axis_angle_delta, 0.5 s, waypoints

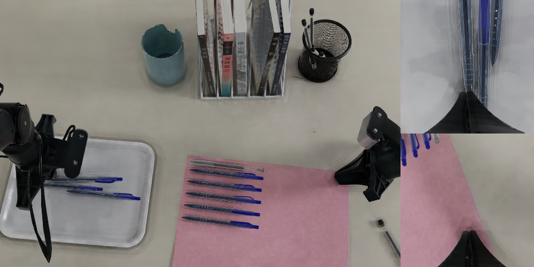R 288 -240 14, -5 69 -72, 80 -40 -44, 0. L 287 289 23, 0 1 -100, -99 12 0, 0. Camera 3 -4 853, 40 2 -92, 1 -100 -2

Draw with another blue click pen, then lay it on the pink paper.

right position: 0.0 -0.3 -0.5; rotation: -0.99 -0.13 0.10 1.1
left position: -0.7 -2.1 1.6; rotation: -0.12 -0.08 0.99 2.1; gripper: 1.4
